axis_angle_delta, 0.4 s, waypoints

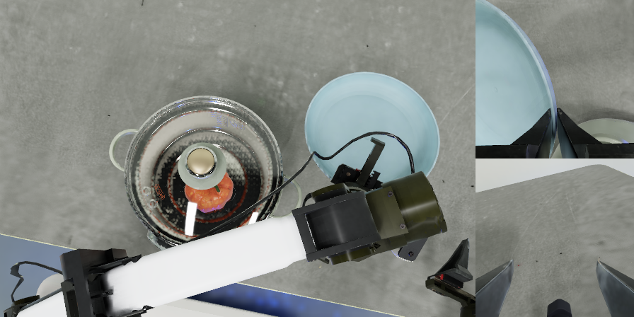R 232 -351 121, 93 -18 -32, -25 -95 -17, 73. L 285 -123 175, 43 -13 -90, -86 24 -44, 4. Camera 149 3 791, 24 5 -97, 19 -98 0

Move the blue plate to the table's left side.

right gripper: 7.2
left position: 2.5 15.8 5.4; rotation: 0.07 -0.08 0.99 9.9; gripper: 0.0
